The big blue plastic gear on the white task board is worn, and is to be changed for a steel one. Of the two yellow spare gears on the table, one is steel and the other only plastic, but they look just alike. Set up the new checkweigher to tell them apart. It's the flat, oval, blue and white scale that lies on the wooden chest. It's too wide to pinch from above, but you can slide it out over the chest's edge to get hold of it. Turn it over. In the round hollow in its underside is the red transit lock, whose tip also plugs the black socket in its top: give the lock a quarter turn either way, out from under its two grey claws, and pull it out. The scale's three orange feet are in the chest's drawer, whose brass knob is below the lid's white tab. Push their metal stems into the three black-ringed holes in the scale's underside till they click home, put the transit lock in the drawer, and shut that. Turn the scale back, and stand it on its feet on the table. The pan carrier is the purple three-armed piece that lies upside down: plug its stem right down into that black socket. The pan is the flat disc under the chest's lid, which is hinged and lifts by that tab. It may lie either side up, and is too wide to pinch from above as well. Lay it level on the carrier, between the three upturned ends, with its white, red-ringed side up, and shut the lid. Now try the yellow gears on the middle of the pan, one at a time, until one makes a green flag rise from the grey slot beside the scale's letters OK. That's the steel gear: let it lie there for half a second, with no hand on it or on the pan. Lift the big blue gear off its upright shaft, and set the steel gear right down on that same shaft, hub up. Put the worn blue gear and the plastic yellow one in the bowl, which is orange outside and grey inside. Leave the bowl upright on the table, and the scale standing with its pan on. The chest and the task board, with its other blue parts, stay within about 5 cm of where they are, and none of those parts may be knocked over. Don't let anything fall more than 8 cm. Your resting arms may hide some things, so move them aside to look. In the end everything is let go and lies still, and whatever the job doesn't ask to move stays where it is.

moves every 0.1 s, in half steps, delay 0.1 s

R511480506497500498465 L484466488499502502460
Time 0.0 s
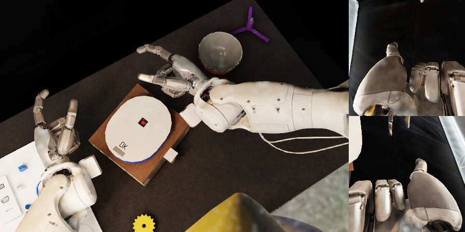C573 R478691335401487495512443419095e596655294 L436691315541484590427553543097e425658191

R522458511494498498465 L469434474498502503460
R525456514491498498490 L470442470496504512481
R524462511488498496500 L479460472492508517500
R521470508486498495500 L491478476490512520500
R520478507486498495500 L498492479490514523500
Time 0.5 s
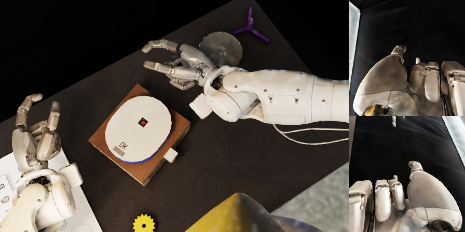C573 R483682337401490494511436424058e603649294 L431679309547493588425548545051e419648184

R515486504491498496500 L501496486492510517500
R514488501486496495500 L502496484490512520500
R517490500478494493500 L505498476488516526500
R520488503478494493500 L504498475487516528500
R522488501479496492500 L505498476485516529500
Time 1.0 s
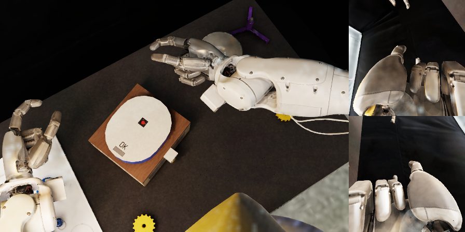C573 R488679338401495491510424435058e609643293 L432678303558513580422536551051e417640179

R520490500479496492500 L503498477485516529500
R520488500478494493500 L504498475487518528500
R519488502476494492500 L505496476487518528500
R519488502477496490500 L505498476485516529500
R522488501479496492500 L504498475485516529500
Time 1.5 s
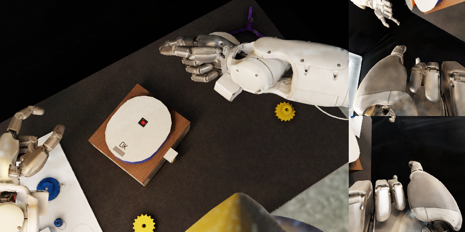C573 R493676338401501487506412454058e613638292 L434677297563540567423521560051e415633174

R520490500479494492500 L504498478487516528500
R512494501488496496500 L502498487494510515500
R509494502490498497500 L502498487495508514500
R514494501484496495500 L505500484490512520500
R513492502486496495500 L502498487491510518500
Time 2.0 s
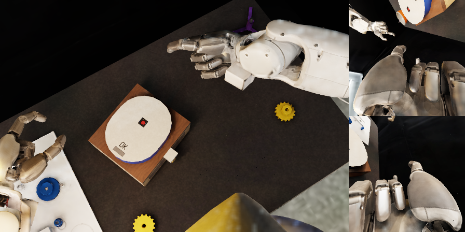C573 R498674338402504483502405468058e615635292 L435677292560559554427512567051e415629170

R512492501486498495500 L502498487492510517500
R510492500486498495500e499476502 L504500485491510516500
R510494500488498496500e498472503 L502500487492508514500
R507492500491498498500 L501500488493508512500
R507494500492498497500 L502498491494508511500
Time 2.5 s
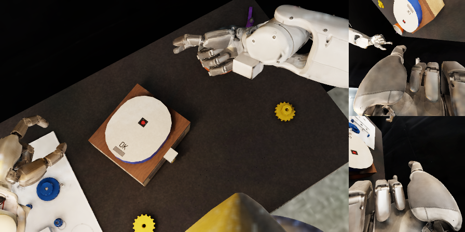C573 R501673338402506480498402480058e615631292 L436677289555571544432507573051e415626169

R507496500491498496500 L502498491496506512500
R507496500491498498500 L502500491496506509500
R506496499494498498500e495476504 L502500491496506509500
R506496499494498498500e492468504 L503500492496504509500
R503492502494498498500 L502500494497504508500
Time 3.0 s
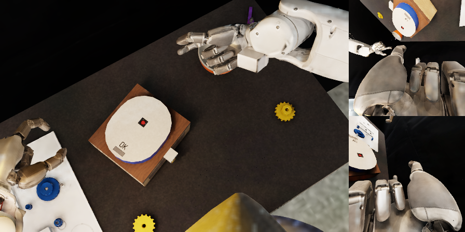C573 R503672338403508478495401487058e615628292 L436676287550578538436503577051e416625168

R503496502 L501500496496504505500
R503496500496498499500 L502500494496504505500
R506498499494498498500 L500500493497504508500
R504496501494498498500 L500500493497504508500
R504494501494498498500 L502500494497504508500
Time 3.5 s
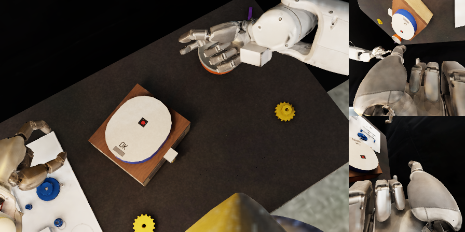C573 R504671338403508476493401492058e613622293 L436676285546582534439502579051e416624168

R504494501494498498500 L502500494496504509500
R504494501494498498500 L502500491496506509500
R503494500494498498500 L502500491497506508500
R503496500 L501500496496502505500
hold
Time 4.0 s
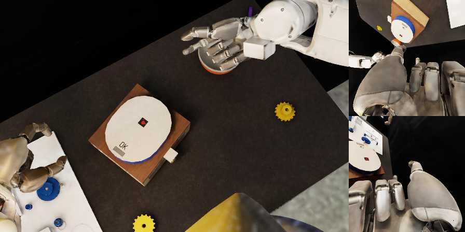C573 R505670338404509474491400498058e610614293 L437676284541587529442500582051e416623167

Re494490501
Re494490501
hold
hold
hold
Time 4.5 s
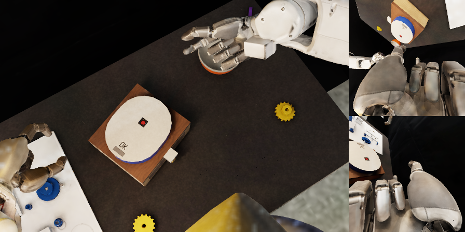C573 R506670338404509474491400498058e609613293 L437676284540587528442500582051e416623168

L499504504500504500500e499502504
L500512517502510501500e498506519
L500524530504518505500e497512538
L504536541504526505500e499520552
L511548546502530504500e500528563
L517560543502534504500e505538569
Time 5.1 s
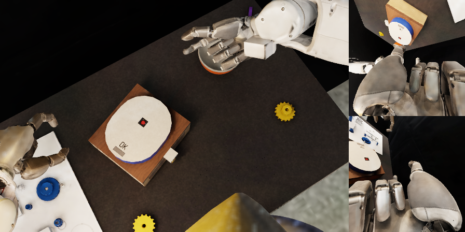C573 R505670338404509474491400498059e609613293 L437682291542588524456497590051e416627177

L526570535500536500500e511546568
L533576525497536498500e516552565
L536576515495532496500e519552557
L534568505495528496500e519546547
L527554501495522496500e517538533
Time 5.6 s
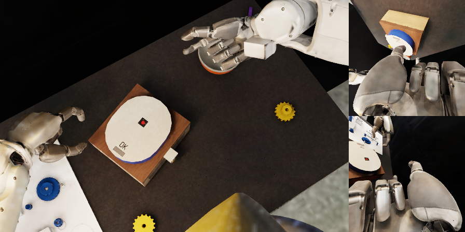C573 R505670338404509474491400498059e609613293 L444701298547588508486498599051e419639193

L518532499495512496500e513524520
L508512499e505508506
hold
hold
hold
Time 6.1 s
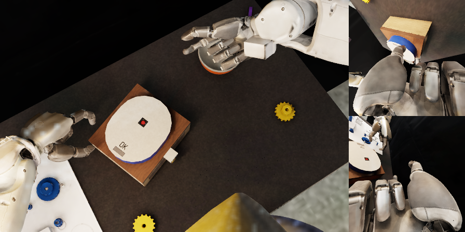C573 R505670338404509474491400498059e610613293 L447706298549587503494501600051e421643197

hold
R500506497e502504501
R500522487496502502500e507516500
R501546476492506504500e516530499
R507564465491510506500e522542497
R511576456490512507500e532552491
R517580448490514507500e536558485
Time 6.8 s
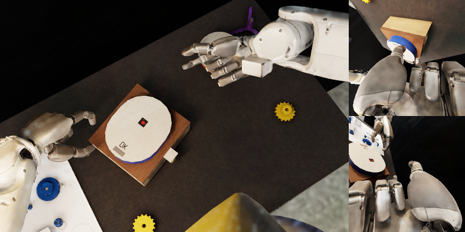C573 R506681332402503478496400504059e613620292 L447707298550587502494501600051e421643197

R528578443492518507500e542556477
R535574441492520507500e549552469
R543566443494522505500e552546461
R551556443499524502500e554536455
R556546449501524498500e552524451
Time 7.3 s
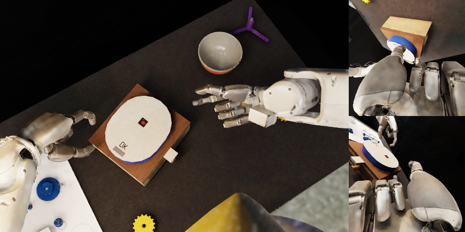C573 R514699317400495496504401510059e625633285 L447707298550587503494501600051e421643197

R558536453502522497500e546512452
R558524456506520495500e542500454
R555514461508518493500e537492458
R547510468508516493500e529488465
R539504475508512493500e521486473
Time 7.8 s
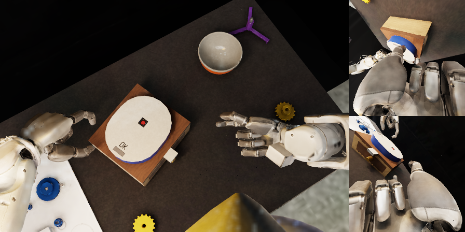C573 R528706305401498515503400504059e636635273 L447707298550587503494501600051e421643197

R529502482506508495500e514486481
R516500489e508492489
R506500495e504496495
hold
hold
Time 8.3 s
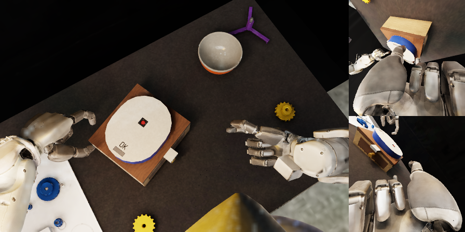C573 R533706301402500520500400501059e639634270 L447707298550587503494501600051e421643197

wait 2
R485514494e489514514
R452544471e465548539
R429560448e447576550
R440548450e455566533
R472520474e480530513
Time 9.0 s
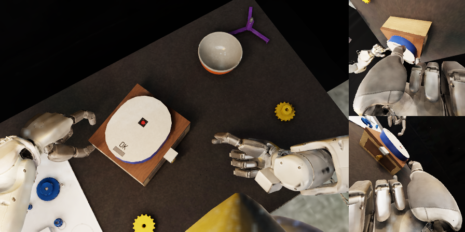C573 R523714295402500520500400500059e633642276 L447707298550587503494501600051e421643198

R494504495
hold
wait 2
L504510501
L510522500503498500500
L513526500
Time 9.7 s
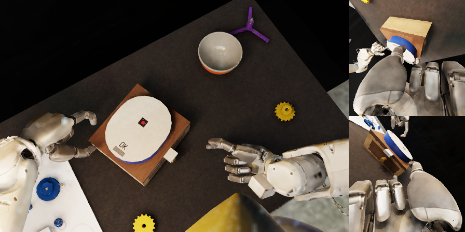C573 R521716293402500520500400501059e630646277 L448708298550587503494500600051e421644198

L513524500
L512522501
L516520502
L523516503
L524514501
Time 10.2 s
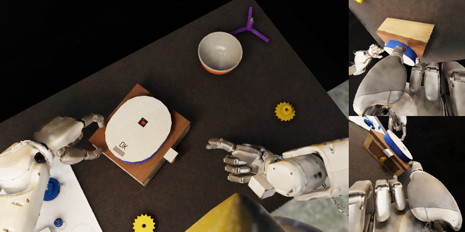C573 R521716293402500520500400501059e630646277 L452714298550587504493499600051e422647199

L524508501
L526502502
L528500503
L528500503
L522498501
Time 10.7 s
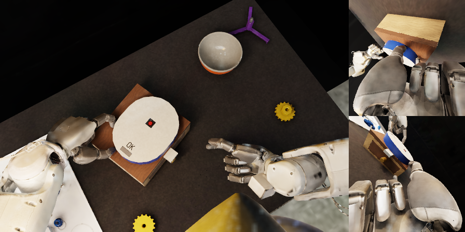C573 R521716293402500520500400501059e630646277 L459715299549587504493499600051e423648199

L522498501
L526500502
L529500502
L529500502
L523500503
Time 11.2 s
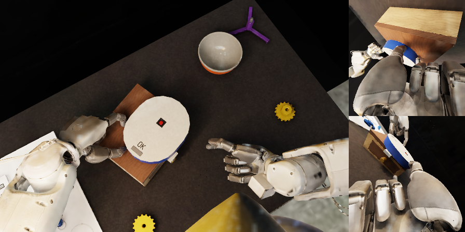C573 R521716293402500520500400501059e630646277 L465715300550587504493499600051e424649200

L523500503
L526500502
L527500501
L527500501
L523500503
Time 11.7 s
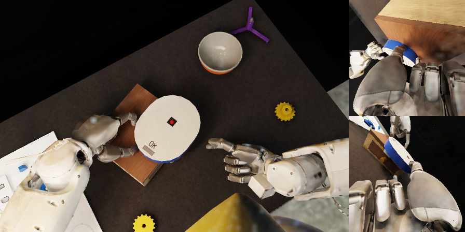C573 R521716293402500520500400501059e630646277 L472715300549587504493499600051e424649201

L494460501
L470420497
L460406497
L460408497
L460408497
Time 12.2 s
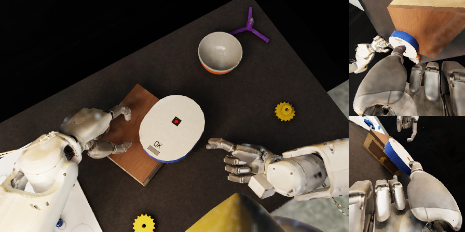C573 R521716293402500520500400501059e630646277 L468699300550587504493500600051e421643198

L460408497
L477448497
L494488498
hold
hold
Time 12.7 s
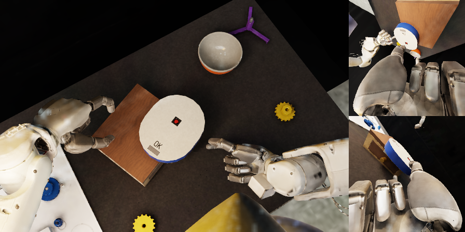C573 R521716293402500520500400501059e630646278 L462685299550587504493499600051e419637194

hold
R489500502
R478502503
R472500504
R472500504
R479500504
R479500504
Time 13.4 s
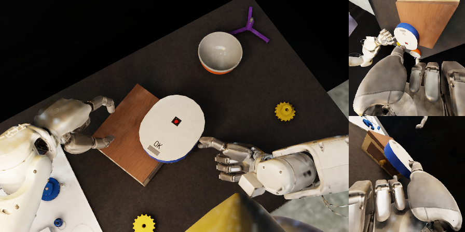C573 R515716294402500520500400501059e627649280 L462685299550587504493499600051e419637194

R475500506
R475498506500498500500
R475498506
R474500508
R479500504
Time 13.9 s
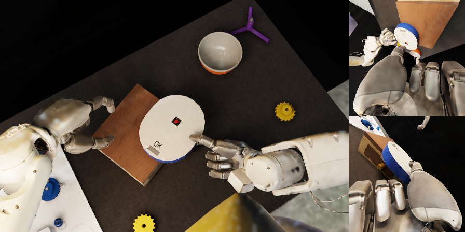C573 R509716296402500519500400501059e623652282 L462685299550587504493499600051e419637194

R492500504500500500460
R500502507500500500460
R502500504500500500466
R502500501500500500473
R503466502500500500473
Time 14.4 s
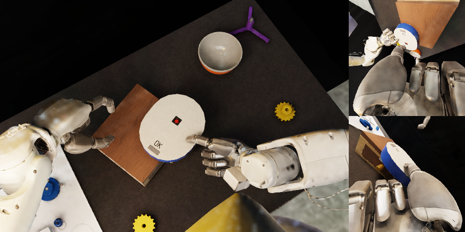C573 R507716297402500519500400501029e621652283 L462685299550587504493499600051e419637194

R503430502500500500473
R504418505
R505420506
R504454505
R502488501
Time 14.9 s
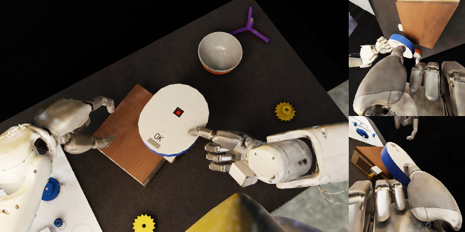C573 R508699297402501519500400501029e626645282 L462685299550587504493499600051e419637194

hold
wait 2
R493492502488500509490 L500500497495492486510
R486486505474502515490 L498498493491484473510
R484484508470502517490 L494498491489480472505
R484482508471500518490 L494498491489480472500
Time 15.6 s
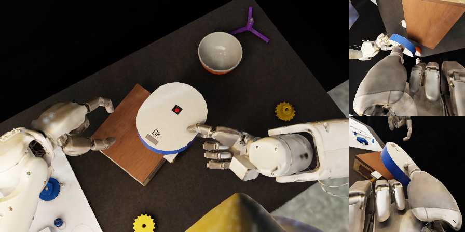C573 R506697298402496520507401514029e627645281 L462685298560580504485506599057e418639192

R485482506471502518490 L496500492490482470500
R485482506470502520490 L496500492490482470500
R485484506470500520490 L494498491487482470500
R485484506470502517490 L497498490487480470500
R484484505470502517490 L497500490490480470500
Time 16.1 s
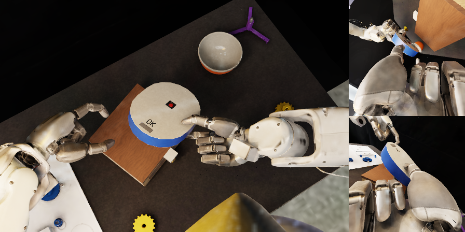C573 R502693300404486524524412541029e626645282 L461684295580560509472523593058e418642187

R484484505470500520490 L494500491490482470500
R485484506470502520490 L494498491490482470500
R485482506470502517490 L496498492489480472500
R484482505470500517490 L496500492489480472500
R482484507471502518490 L496500492490482470500
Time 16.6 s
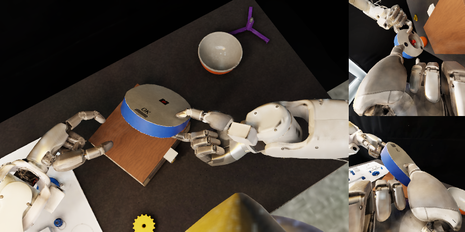C573 R498689302408478531538433564029e624647283 L460684293591536520465541584058e418645181

R485484506471502518490 L496500492490482470500
R485484506470500520490 L497498490489480472500
R485484506470502520490 L496498489487480470500
R484484505468502519490 L494500491489482469500
R484484505470500517490 L496500492490482470500
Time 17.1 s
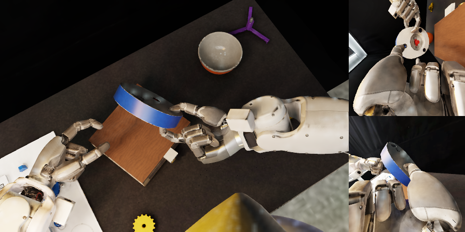C573 R494685303413473540548461579029e621650284 L459684290593512534466560573058e418646175

R484482505471502518490 L497498490489480472500
R485482506470502520490 L496500489489480472500
R485484506470502520490 L494500491489482472500
R485484506470502517490 L496498492489482469500
R484484505470500517490 L496500492490482470500
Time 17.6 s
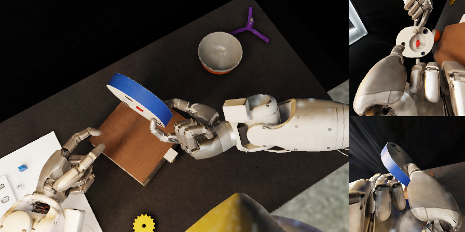C573 R490680305418471550553494584029e617655285 L458683288586490550474575560058e419647169

R484484505471500518490 L497500490489480472500
R485484506470502520490 L497498490487480470500
R485484506468502519490 L496498492490482470500
R484484505470502517490 L494498491490482470500
R485484504471502518490e487534488 L496498489489480472500
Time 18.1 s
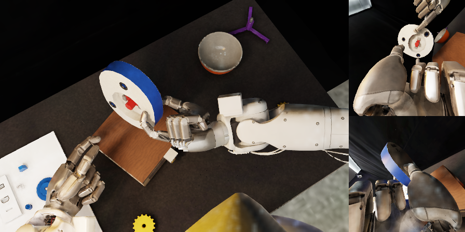C573 R486676307424474559553528580029e613660285 L458683285570473566488587548058e419648165

R486484505470502520490e486540485 L497500490489480472500
R485486506468500519490 L497500490490482470500
R484484505470500517490 L496498492490482470500
R485484504470502517490 L496498492489482472500
R485484506470502520490e482548471 L497500490487482470500
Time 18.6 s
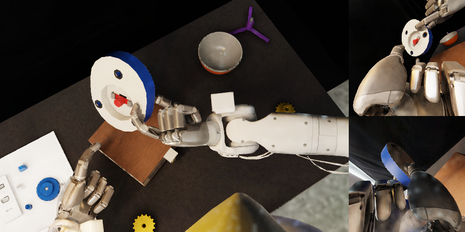C573 R482672308428480567546558567029e609667282 L457682283547463580507592538058e420648161

R485484506470502520490e481554466 L497500490487480470500
R486490502471500515490 L496498492491482473500
R490492503483500510490 L496500495495490484500
R492490504484500511490e485534474 L500498503495492486500
R492488504480502513490e481544463 L501494508494490485500
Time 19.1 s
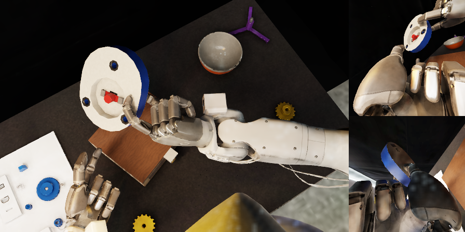C573 R478669310431486572537578550029e604676277 L456682281526462589523592532058e420648159

R490494500480502510490 L501492508495490486500
R493494500487500508490 L500494510498494493500
R496494502494500505490 L502496511
R498496503495500504490e488530466 L502496511500500497500
R499498502495500504490e485536456 L502496511
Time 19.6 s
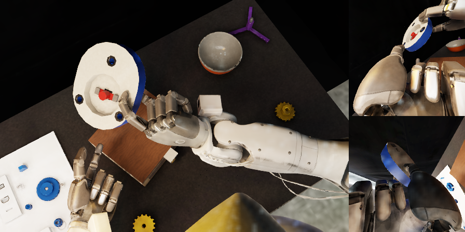C573 R477667310433491574532586540029e601682272 L457681283518463591529590531058e420649161

R497500498495500504490 L501496508498498499500
R497498500496500502490 L501496508
R499498502496500502490e489520472 L501496508
Re483528462 L500496507
R498500499496500502490 L501498506500500497500
